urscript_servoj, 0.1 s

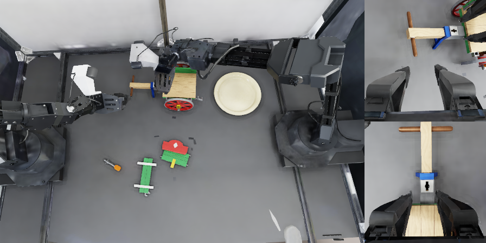R joints -26 28 -6 9 48 -26, 220 35 91, 5 37 -93, 99 -11 1, 32. L joints 15 -10 56 -98 -21 39, 163 156 100, 51 -49 -71, -24 -87 43, 36. Camera -162 -30 810, 31 -1 -95, -6 -100 -1
servoj([-0.4561, 0.4967, -0.1112, 0.1646, 0.8303, -0.4457]) # right
rq_move(124) # right
servoj([0.2591, -0.1756, 0.9776, -1.7165, -0.3700, 0.6757]) # left
rq_move(109) # left

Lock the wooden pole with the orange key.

servoj([-0.4605, 0.4738, -0.1139, 0.1597, 0.8486, -0.4385]) # right
rq_move(120) # right
servoj([0.2884, -0.2387, 1.0609, -1.5172, -0.2044, 0.6230]) # left
rq_move(102) # left
